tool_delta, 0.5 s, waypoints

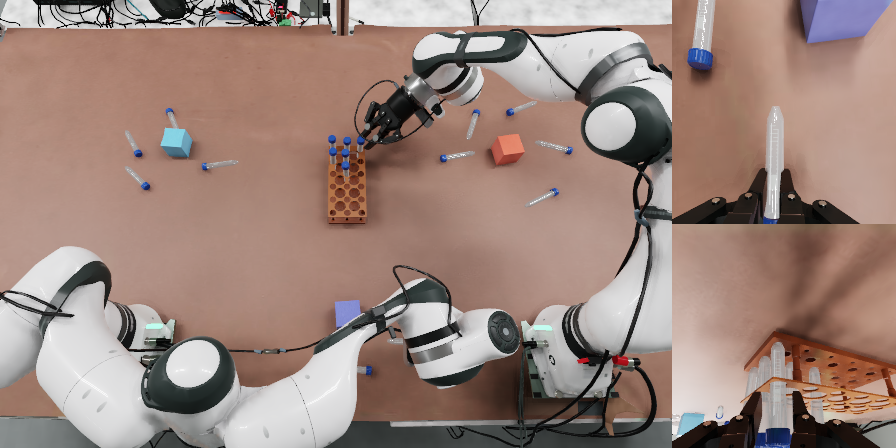R 74 963 599, -66 65 -39, 50 -1 -87, 29. L 185 1024 70, -24 97 3, 7 -1 100, 13. Camera 1045, -1 94 35, 100 1 0

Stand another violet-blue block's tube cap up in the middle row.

R524542418501501450513 L541551438485515549487
